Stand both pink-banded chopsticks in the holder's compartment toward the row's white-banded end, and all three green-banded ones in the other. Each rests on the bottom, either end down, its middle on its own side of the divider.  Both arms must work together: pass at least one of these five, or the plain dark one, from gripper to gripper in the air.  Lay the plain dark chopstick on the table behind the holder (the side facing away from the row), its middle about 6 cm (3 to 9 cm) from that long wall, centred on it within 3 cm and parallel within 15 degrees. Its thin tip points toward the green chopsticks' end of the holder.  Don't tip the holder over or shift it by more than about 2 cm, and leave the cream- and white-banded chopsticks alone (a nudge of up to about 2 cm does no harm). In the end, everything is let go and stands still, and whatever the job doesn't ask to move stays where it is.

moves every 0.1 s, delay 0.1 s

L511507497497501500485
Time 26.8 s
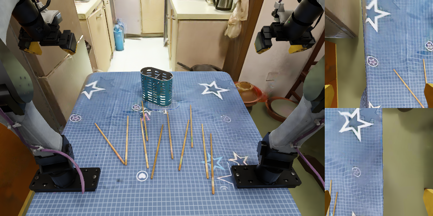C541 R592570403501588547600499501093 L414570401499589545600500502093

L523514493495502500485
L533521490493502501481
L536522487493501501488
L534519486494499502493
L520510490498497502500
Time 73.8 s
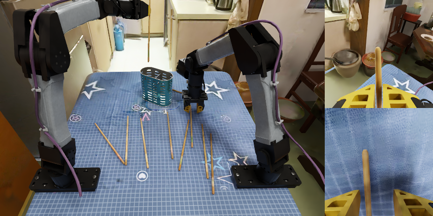C541 R534645413502600496600498494030 L488552458577522560564483425003

L499497499
R500499501 L500496499
R500498501 L500497499
R500497501 L499497499
R500496501 L499497499
R500496501 L500497499
R500497501500500500470 L499512497
R500498501500500500470 L499526494
R500498501500500500488 L499524493
R499498502 L498516490504500499498
R500498502 L498504489510500497498
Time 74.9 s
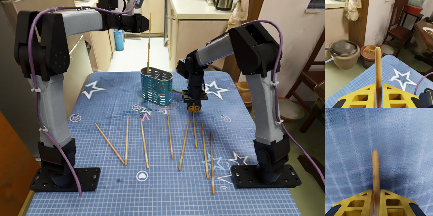C541 R534645413502600496600498494004 L488566458576528558564479426003

R499499502 L498506488510500497498
R499499502 L499510488510500497498
L500510490510500497498
R500499502 L500508489510500497498
R499496502 L500508490511500496498
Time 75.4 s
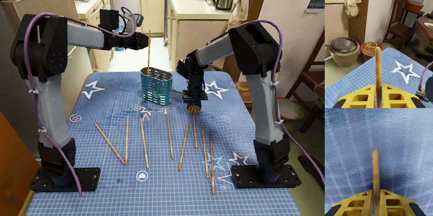C541 R534646413502600496600498494004 L487582454577527559564480426003

R499494502 L500510491511499496498
R499493502 L500504493510499496498
R500480501 L501504495509499497498
R500466502 L502506497508499497498
R498452505506500501498 L502507498506499498498
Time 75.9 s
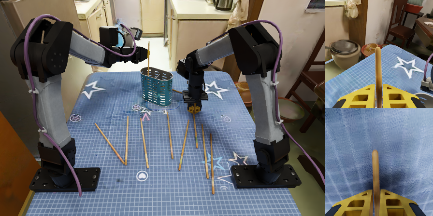C541 R535645412503600494600496494004 L486591450577521560564484424003

R496441508511499502498 L502507499503499498498
R495436507514498503498 L503505501
R492431510518498503498 L503504501501499499520
R491431513521498503498 L503505501500499499520
R491434513521499503498 L503506501499499500515
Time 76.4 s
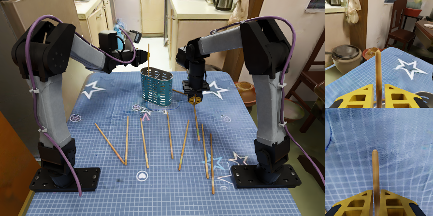C541 R534630412503600502600497497004 L485593450577517561563487424014

R490435514522499503498 L502506501
R489434516522499503498 L503506500
R488433517523499503498 L502506500
R487432518524499503498 L496505495
R487431517524499503498 L489504489
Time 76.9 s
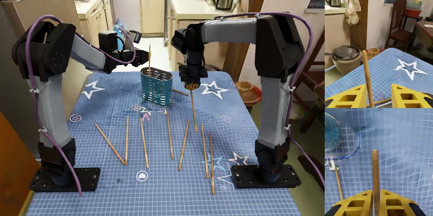C541 R529614416503598522600497501004 L485593450577516561563487424022

R486430518524499504498 L483501483
R491443515520500504498 L486492486
R491443515520500504498 L486481487499497499500
R490441515521500504498 L487480486495494500500
R484432518524499505498 L485487482490492502500
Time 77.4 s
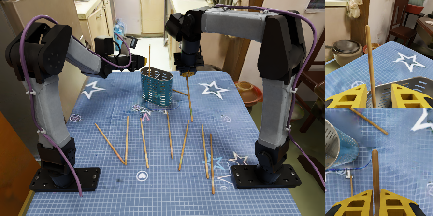C541 R524600419502592538600496504004 L481596445576520562565484425022

R488443515520500506498 L486494487490492502500
R488444516520500505498 L483502487487490502500
R487444518521500504498 L481509486484488503500
R482436521524499505498 L477511482482486504500
R478437522525498504498 L475507481483485504500
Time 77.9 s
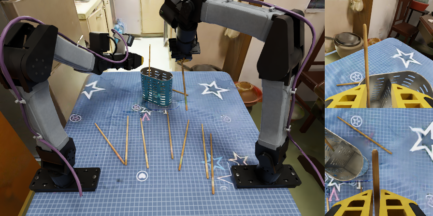C541 R518586423499584554600497505004 L478594439572528563569478431022

R477443524524498503498 L474508480483484504500
R476448526523498502498 L474511480482484504500
R474448528524498503498 L473515478481484504500
R472445529526497504498 L472517476480484505500
R474445527526497505498 L473516476481485505500
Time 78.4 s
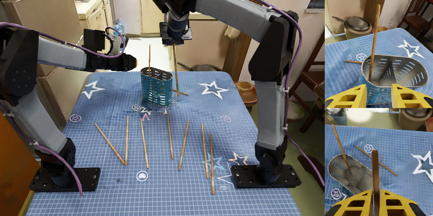C541 R509572429497571570600496509004 L471595432562541567578471445022

R472443528528497505498 L472517474481484505500
R470441529529498505498 L471519472480483505500
R472445527527498506498 L473519474482485505500
R470445527529498507498 L472520472480484505505
R470443528531497507498 L470522468479482506505
